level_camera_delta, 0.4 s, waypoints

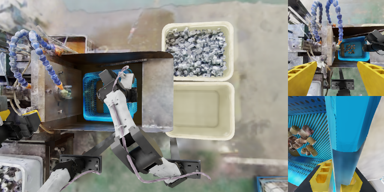R -173 864 -3, 12 99 -6, 99 -12 1, 4. L -464 522 -56, -1 87 50, 100 2 -1, 94. Camera 1022, -13 99 0, 99 13 0

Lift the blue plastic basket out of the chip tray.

R487481512505500508496 L500500500
